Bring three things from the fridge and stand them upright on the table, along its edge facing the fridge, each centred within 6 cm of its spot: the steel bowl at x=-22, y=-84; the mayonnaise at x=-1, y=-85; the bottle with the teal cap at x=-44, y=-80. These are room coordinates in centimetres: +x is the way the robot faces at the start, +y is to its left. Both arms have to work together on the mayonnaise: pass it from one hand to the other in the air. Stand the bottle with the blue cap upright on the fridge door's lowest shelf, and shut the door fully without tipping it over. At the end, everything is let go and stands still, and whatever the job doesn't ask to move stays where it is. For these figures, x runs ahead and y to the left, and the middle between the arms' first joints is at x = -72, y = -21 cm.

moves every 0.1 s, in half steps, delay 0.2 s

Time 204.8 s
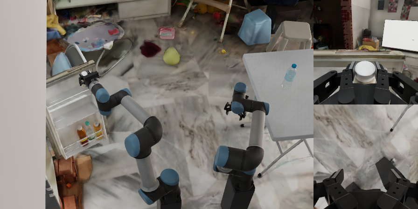C550 R633999653500600500585500448085 L389944689449520584585498552035

L516466465492500494490
L516468465492500494490
L516468462490500493490
L516468462490500493490
L516468462490500493490
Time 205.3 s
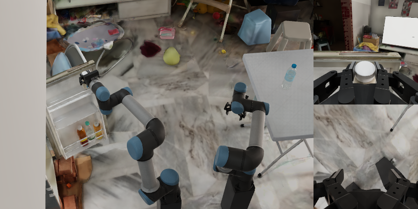C550 R633999653500600500585500448085 L391940684449525583585498553035

L516468462489502494490
L518468464490502496490
L518468464490502496490
L518468464492500494490
L518468464490500493490
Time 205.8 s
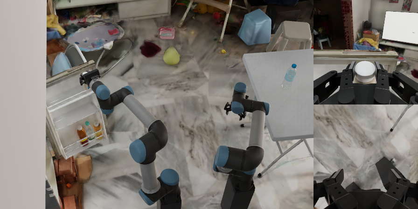C550 R633999653500600500585500448085 L393935678451532581585498552035

L516468462490500493490
L516468462490500493490
L512476472493500496490
L509482480
L506488489
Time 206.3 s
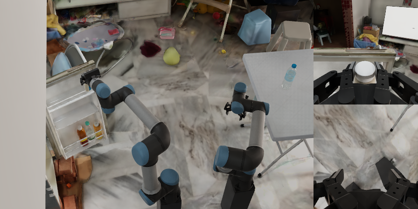C550 R633999653500600500585500448085 L396932673452537579585498553035

L503492494
L503494497
L501494499
hold
hold
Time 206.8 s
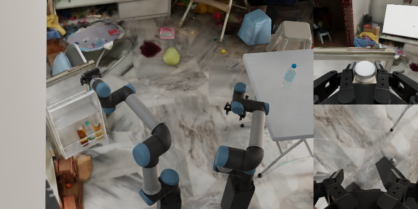C550 R633999653500600500585500448085 L396930672452538579585498553035

hold
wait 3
L511506500499504499490
L547518497497516500490
L601534489493534501490
L666554477490554501490
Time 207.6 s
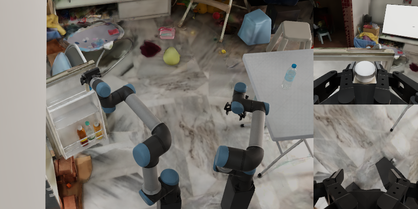C550 R633999653500600500585500448085 L398930672454538580586498551035

L729574461490572501490
L696564464493560501490
L730578445494570500490
L755588427497578500490
L708574436499564501490
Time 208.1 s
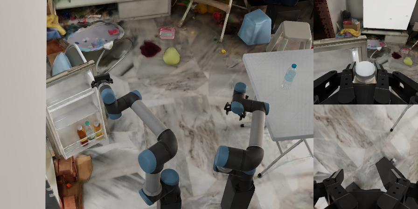C550 R633999653500600500585500448085 L426939667480541589598500522035

L731582420503570500490
L737586406504572499490
L687570423504556499490
L687570415507558499490
L666564419507552499490
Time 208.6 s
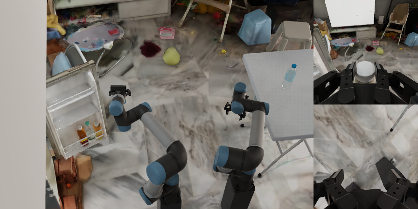C550 R633999653500600500585500448085 L460950655512540591599501486035

L636554431506542497490
L596540450504530499490
L559528469503518497490
L531518484501510499490
L516512493
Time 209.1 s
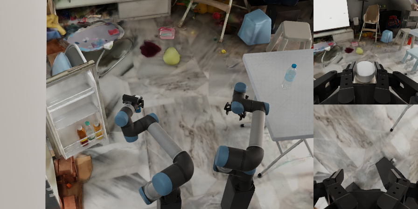C550 R633999653500600500585500448085 L478956646530537588595501468035

L509508497
L504506499
L503506500
hold
hold
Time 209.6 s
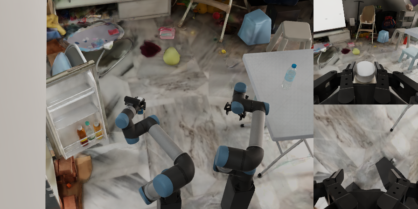C550 R633999653500600500585500448085 L480958645532537587594501466035

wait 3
R494498506503498500500
R477494525508488503500
R449488551517476506500
R411478583528458509500
R366466612541442514500
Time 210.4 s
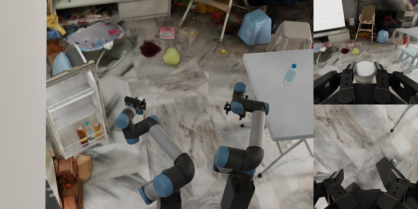C550 R632999654500600502587501450085 L480958645532537587594501465035

R316450629551424518500
R265434634560408522500
R304444602549426519500
R266432589555416522500
R228418567560406525500
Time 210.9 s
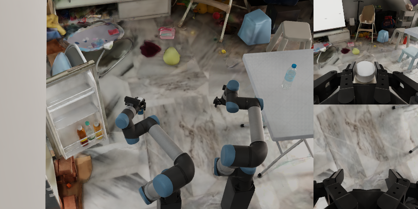C550 R605999673485596525598518489085 L480958645532537587594501466035

R276432546549424519500
R234416523556412524500
R299436507542434518500
R257422481550420524500
R221408446559408530500
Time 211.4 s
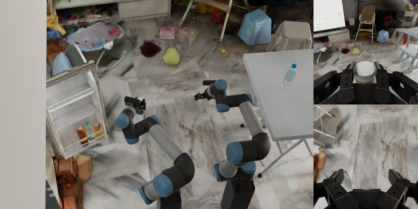C550 R569996680461584538590525536085 L480958645532537587594501466035

R269422447548424524500
R244412413555416528500
R313434427539438521500
R294426395546430525500
R288422365549424528500
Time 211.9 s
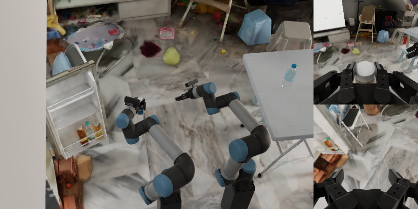C550 R537985673438569537567522571085 L480958645532537587594501466035

R331436385541438522500
R332434365542436526500
R349440362541440525500
R366444366536444523500
R395456387529456519500
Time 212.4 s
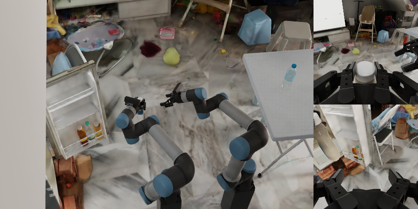C550 R507974653417551525533509594085 L480958645532537587594501466035

R430470421521470513500
R459482451511482509500
R478490474507490504500
R489494486
R493496493
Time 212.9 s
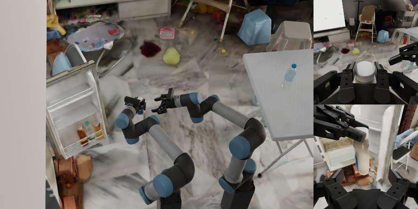C550 R497970642411543516518501598085 L480958645532537587594501466035

R496498496
hold
hold
hold
hold
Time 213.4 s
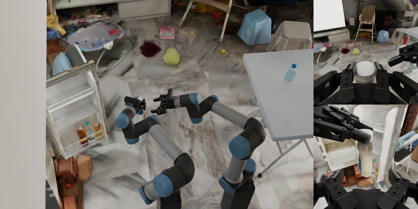C550 R496970641411542516517500599085 L480958645532537587594501466035

hold
R464514509
R394544519
R360562521
R374556519
R408544511
R448526506
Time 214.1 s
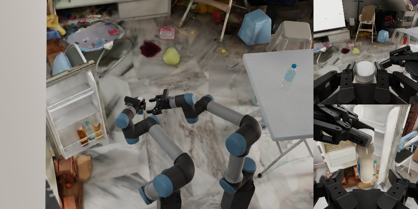C550 R483975643411542515517500599085 L480958645532537587594501466035

R474514502
R489508503
R496504501
hold
hold
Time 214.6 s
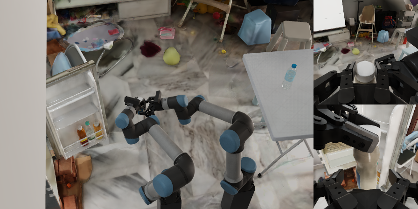C550 R478978643411542515517500599085 L480958645532537587594501466035

hold
hold
R503498500500500500460
R503498500500500500460
R503498500500500500460
hold
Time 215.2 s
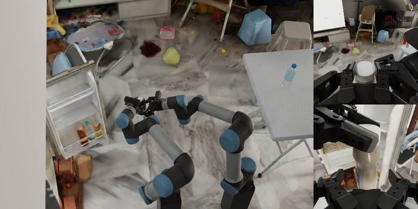C550 R478978644411542516517500599081 L480958645532537587594501466035

R501498499500500500460
R501500499500500500460
R500500500500500500460
R500500500500500500460
R500502500500500500460
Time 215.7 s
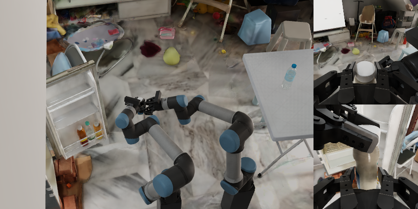C550 R478977644411542516517500599040 L480958645532537587594501466035

R500502500500500500461
R500502500500500500461
R500502500500500500461
hold
hold
